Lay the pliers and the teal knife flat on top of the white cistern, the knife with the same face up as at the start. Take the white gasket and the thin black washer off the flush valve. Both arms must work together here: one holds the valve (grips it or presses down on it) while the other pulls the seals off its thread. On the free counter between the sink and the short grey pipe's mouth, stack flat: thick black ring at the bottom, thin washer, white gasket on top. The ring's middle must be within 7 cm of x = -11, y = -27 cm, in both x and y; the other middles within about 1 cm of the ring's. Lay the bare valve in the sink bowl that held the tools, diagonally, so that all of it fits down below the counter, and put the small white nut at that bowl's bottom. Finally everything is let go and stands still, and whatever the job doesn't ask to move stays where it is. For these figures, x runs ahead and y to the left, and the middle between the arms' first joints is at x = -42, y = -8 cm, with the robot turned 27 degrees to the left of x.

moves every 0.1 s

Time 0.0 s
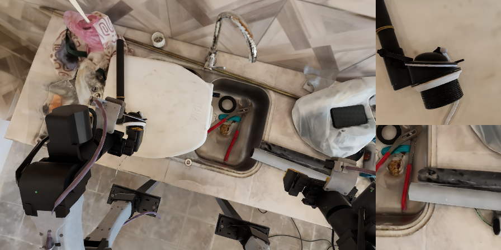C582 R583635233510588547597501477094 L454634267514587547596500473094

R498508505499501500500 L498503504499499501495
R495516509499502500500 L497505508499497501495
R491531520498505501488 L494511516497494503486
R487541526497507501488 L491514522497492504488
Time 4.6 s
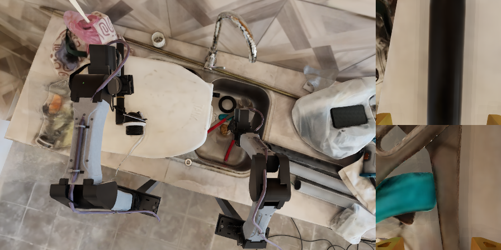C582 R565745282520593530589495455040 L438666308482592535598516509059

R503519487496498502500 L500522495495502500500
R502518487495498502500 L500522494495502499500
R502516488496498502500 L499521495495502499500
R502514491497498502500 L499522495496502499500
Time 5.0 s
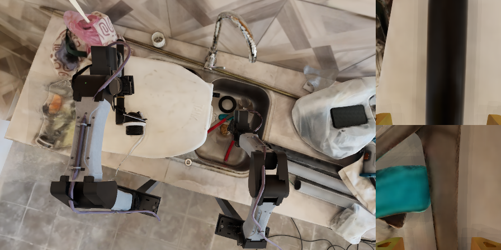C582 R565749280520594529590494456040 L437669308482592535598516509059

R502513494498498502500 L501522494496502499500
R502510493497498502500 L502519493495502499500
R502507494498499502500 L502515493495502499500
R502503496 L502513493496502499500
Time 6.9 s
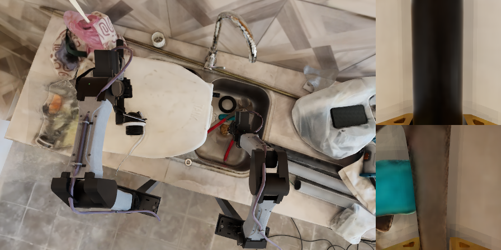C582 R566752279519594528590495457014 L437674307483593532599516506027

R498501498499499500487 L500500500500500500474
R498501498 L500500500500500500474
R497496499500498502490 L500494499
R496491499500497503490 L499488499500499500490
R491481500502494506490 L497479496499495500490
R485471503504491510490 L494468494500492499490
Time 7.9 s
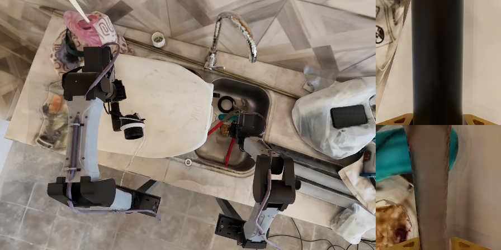C582 R560746276500596529595509469014 L433668298482596519596513524027

R465448520511487519490 L481478487504479498490
R468451519511489517490 L484477489505482499490
R474457518510492514490 L489476493506487500490
R478460517509494512490 L492475495507490500490
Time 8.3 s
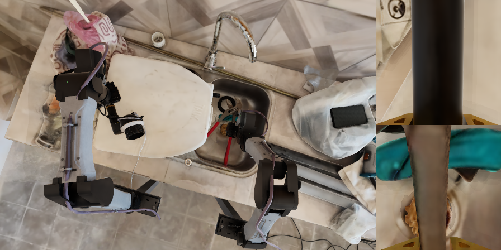C582 R554741278487594531595520478014 L429669294481597513591512539027

R483463516508496510490 L495475498507494501490
R485465515508497508490 L496475498507496501490
R487466515508498507490 L498474499507498501490
R488466515508499507490 L498474499507498502490
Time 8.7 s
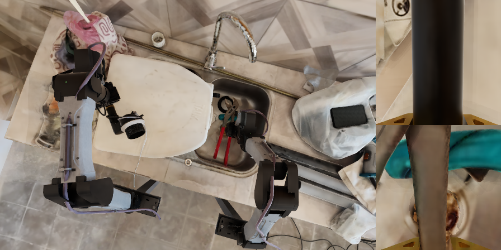C582 R553741278484594531596522481014 L428669294481597513590512542027

R488467515507499507490 L498474499507499502490
R488467514507499507490 L498474500507499502490
R490470515507500506490 L498477500507499502490
R492473514506500504490 L498486500504499501490
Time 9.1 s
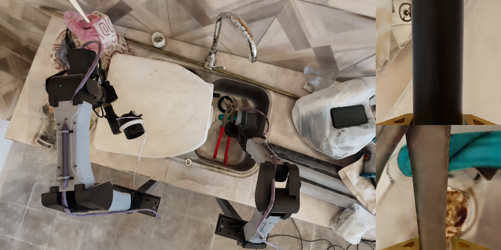C582 R551737278481593532595526482014 L428662294480596518589510543027

R494477512506500503490 L499496500
R496483512505500502490 L499502501
R498489510504500500490 L499504500
R500494509503500499490 L499504501
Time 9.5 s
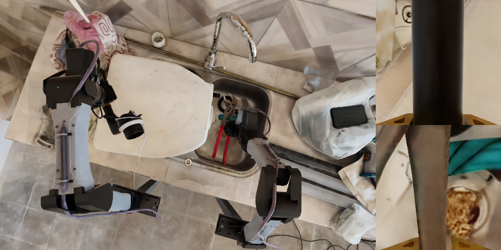C582 R550734279477591534594530482014 L428661294480596519589510544027

R502495508503500498490 L500504501
R503495508503500498490 L500503501
R503495508503500498490 L500503501
R503495508503500498490 L500504501
R503496507 L500504501
R502496506 L500504501
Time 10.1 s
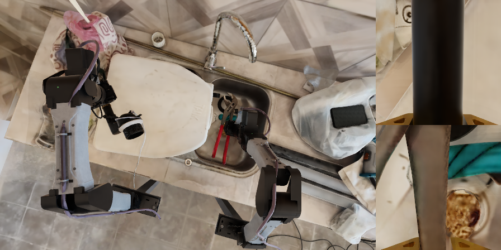C582 R550733280478591535594529482014 L427661294480596519589510544027

R502497505 L500503501
R501497504
R500498504
R500498503
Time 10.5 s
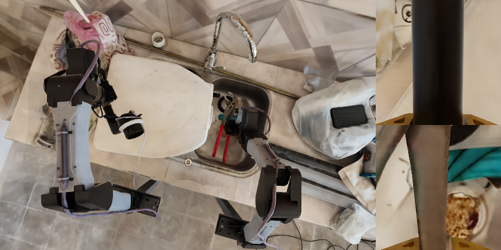C582 R550733280479591536594529482014 L427662294480596518589510544027

R500499502
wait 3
R500491500
R500481501
R500460502
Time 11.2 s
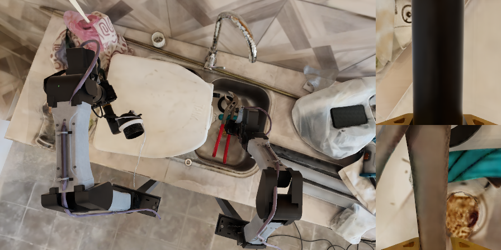C582 R550730280479591535594528482014 L427662294480596518589510544027

R501443505502500499490
R501432508504500499490
R501429511505499498490
R498433509504499498490
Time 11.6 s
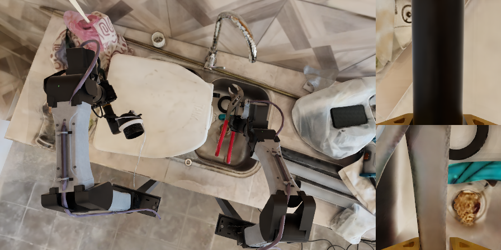C582 R550707282480591537595528483014 L427662294480596518589510544027

R495439506502498498490
R488444504502497498490
R481446504502495498490
R472448505503493497490
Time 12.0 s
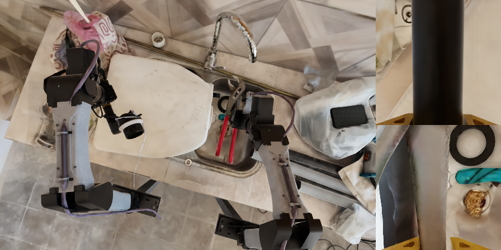C582 R546687284480590538596526488014 L427662294480596518589510544027

R465449505504491497490
R458454505504490497490
R454458505504490496490
R450467506503490496490
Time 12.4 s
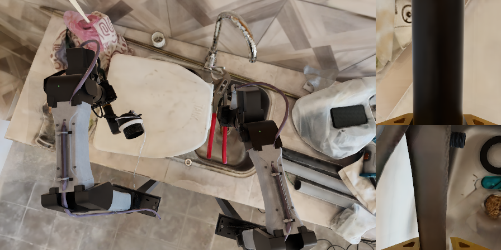C582 R532672284478589539597524500014 L427662294480596518589510544027

R447477508502491495490
R445495511500492493490
R445514513497494491490
R452532513495497487490
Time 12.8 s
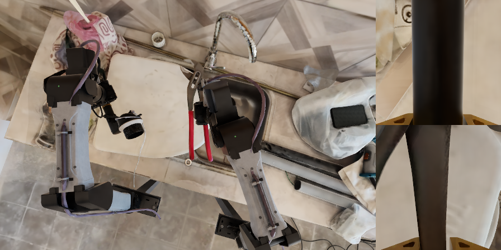C582 R509658286475587543596519518014 L427662294480596518589510544027

R460540513495499484490
R476543514498503480490
R488543514500505478490
R502541513501507476490
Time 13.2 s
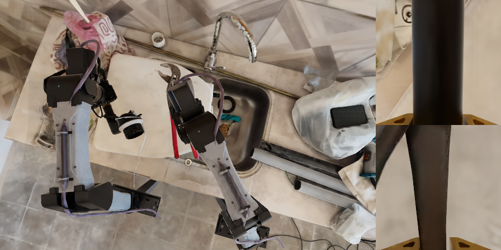C582 R496664287485589542597505524014 L427662294480596518589510544027

R509538512501507476490
R513535511501507480490
R513534509501506483490
R512532508500506487490
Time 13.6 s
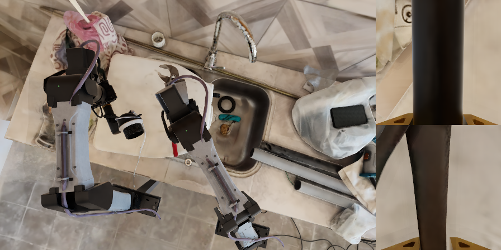C582 R496667289497589546597492522014 L427662294480596518589510544027

R512535506498505489490
R512539502495505490490
R512541501495504491490
R511538501495504491490
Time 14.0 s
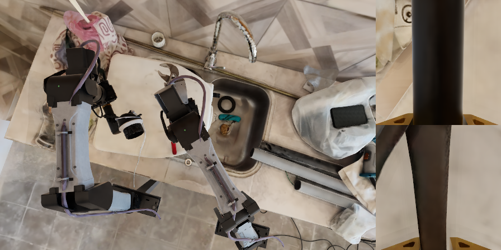C582 R496670290499588547597490521014 L427662294480596518589510544027

R512535500495504491490
R512529500496504492490
R512529500496504492490
R512528500496504492490
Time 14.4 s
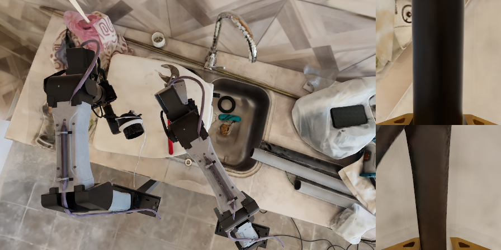C582 R496671290499589546597490521014 L427662294480596518589510544027

R512526500496504492490
R510523501497504493490
R509521501497503493490
R508521501497503494490
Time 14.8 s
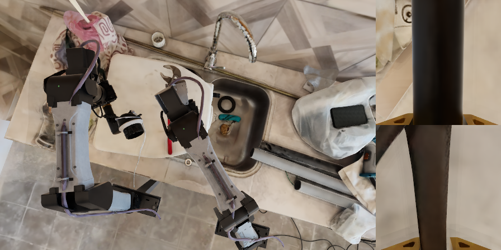C582 R497673289502589546597488519014 L427662294480596518589510544027

R507519501497502494490
R506514501498501495490
R504506500
R502503500
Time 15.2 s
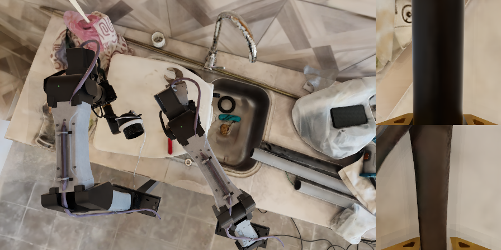C582 R498677290507589545597484518014 L427662294480596518589510544027

R501503499
R501503499
R500503499
R500503499
R500503499
R500503499
R500503499
R500503499
R500503499
R500503499
R500503499499500500523
R500503499499500500523
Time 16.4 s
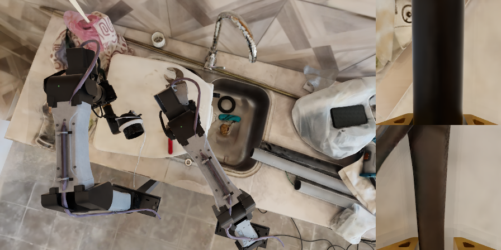C582 R499676290509588546597481517027 L427662294480596518589510544027

R498503498498499501517
R494505496497498503500
R493505496497498504500
R493505496497498504500
R494497493497498504500
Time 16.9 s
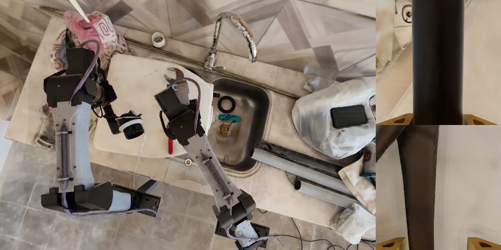C582 R500676291510588547597480516035 L427662294480596518589510544027

R494489490498498504500
R496475479501498506500
R499461469503498507500
R503455455507497509508
R504450448512497511508
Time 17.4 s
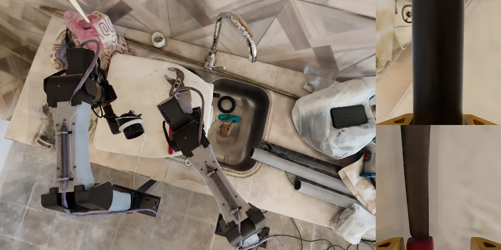C582 R502673281508588548596481518041 L427662294480596518589510544027

R508454441513497511508
R510462440513498511505
R509478442511498510505
R508490444509498509500
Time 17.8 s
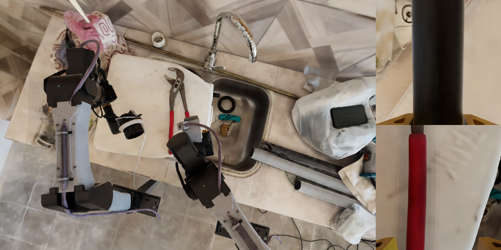C582 R507666261500581558597486520049 L427662294480596518589510544027

R504501447507498509500
R501509450506498509500
R497518452504498509500
R496525454503498509500
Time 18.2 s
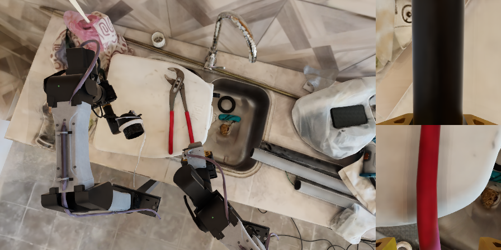C582 R508672246494578562597489524049 L427662294480596518589510544027

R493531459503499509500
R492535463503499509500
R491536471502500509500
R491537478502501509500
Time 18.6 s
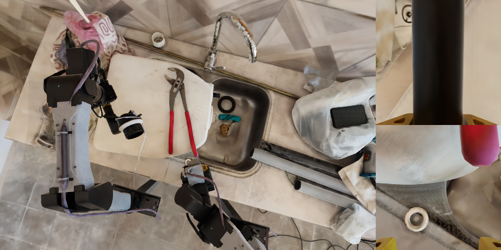C582 R507689232487576564596493528049 L427662294480596518589510544027

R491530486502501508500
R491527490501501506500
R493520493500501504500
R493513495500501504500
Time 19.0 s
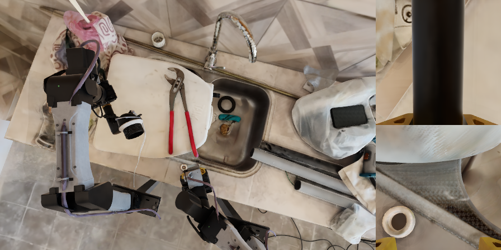C582 R506699229484574566596496527049 L427662294480596518589510544027

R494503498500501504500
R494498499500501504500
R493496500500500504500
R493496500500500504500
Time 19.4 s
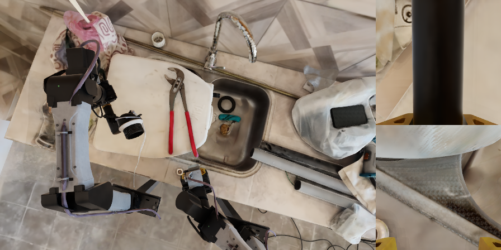C582 R506701229484573566596497527049 L427662294480596518589510544027

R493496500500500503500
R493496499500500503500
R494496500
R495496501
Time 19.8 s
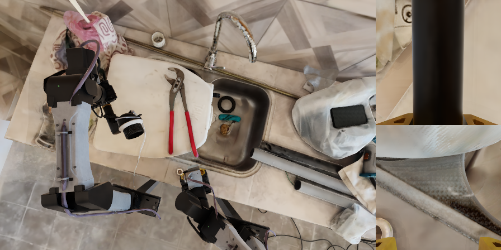C582 R505701228484573566596498527049 L427662294480596518589510544027

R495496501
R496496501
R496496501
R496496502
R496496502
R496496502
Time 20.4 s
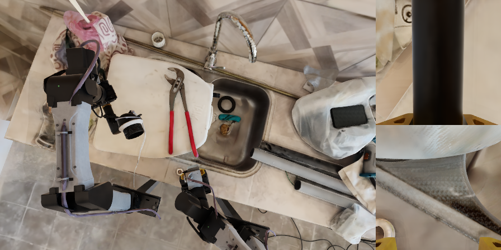C582 R505700228483573566596499526049 L427662294480596518589510544027

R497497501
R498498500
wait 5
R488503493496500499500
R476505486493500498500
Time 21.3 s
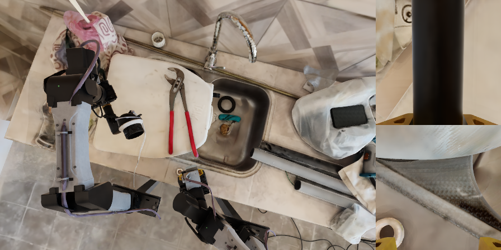C582 R502700227482575564596499528049 L427662294480596518589510544027

R472507485493501499500
R478512492495503500500
R485516497496504500500
R490517500496503498500
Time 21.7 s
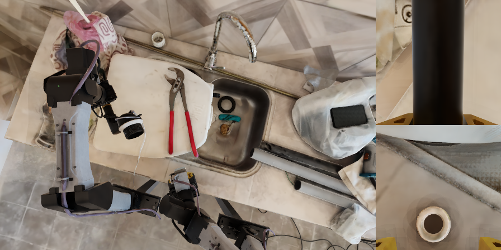C582 R494702224482579559596500529049 L427662294480596518589510544027

R495515503498502499500
R497513505
R500513505
R503514505
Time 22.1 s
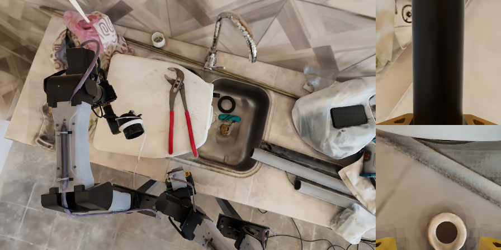C582 R490706225482579559596501528049 L427662294480596518589510544027

R504514505
R505514505
R506514505499501497500
R507513505499501497500
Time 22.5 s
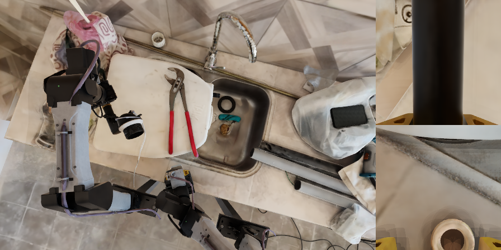C582 R490709226482579558596501528049 L427662294480596518589510544027

R507510504
R507507503
R506506503
R506506503
